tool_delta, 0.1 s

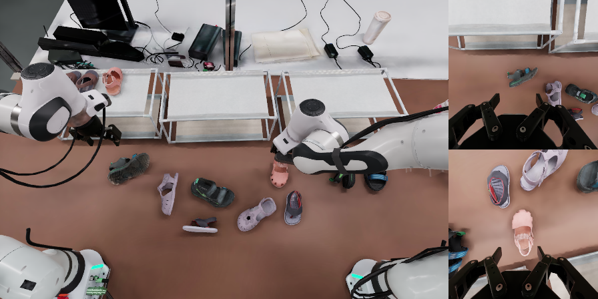R 254 908 427, 1 100 -1, -98 1 20, 85. L -428 760 412, 0 100 0, 100 0 -1, 85. Camera 1012, 0 89 46, 100 0 0

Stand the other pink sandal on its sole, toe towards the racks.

R503504522498500499499 L500500500500500500501
